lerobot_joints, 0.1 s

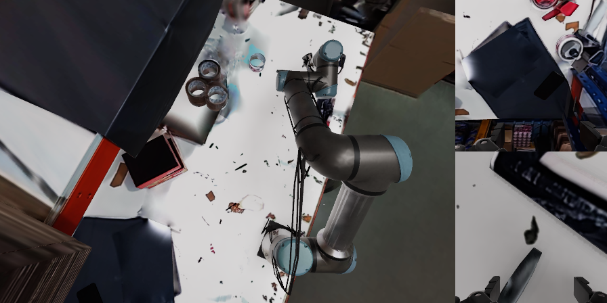R joints -158 -131 -81 -42 87 -112, 155 -959 59, 5 -27 -96, -68 70 -24, 88. L joints 71 -126 111 -103 -81 -16, 379 235 428, 47 0 -88, 1 100 1, 87. Camera 259 -230 1079, 9 -22 -97, -92 -39 0
{"right_j1.pos": -157.9, "right_j2.pos": -131.0, "right_j3.pos": -81.5, "right_j4.pos": -41.6, "right_j5.pos": 86.8, "right_j6.pos": -111.6, "right_grip.pos": 100, "left_j1.pos": 71.4, "left_j2.pos": -125.5, "left_j3.pos": 111.3, "left_j4.pos": -102.7, "left_j5.pos": -81.2, "left_j6.pos": -15.8, "left_grip.pos": 100}

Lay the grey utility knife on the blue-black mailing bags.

{"right_j1.pos": -156.3, "right_j2.pos": -138.3, "right_j3.pos": -65.5, "right_j4.pos": -59.7, "right_j5.pos": 88.9, "right_j6.pos": -91.2, "right_grip.pos": 100, "left_j1.pos": 71.4, "left_j2.pos": -125.5, "left_j3.pos": 111.3, "left_j4.pos": -102.7, "left_j5.pos": -81.2, "left_j6.pos": -15.8, "left_grip.pos": 100}
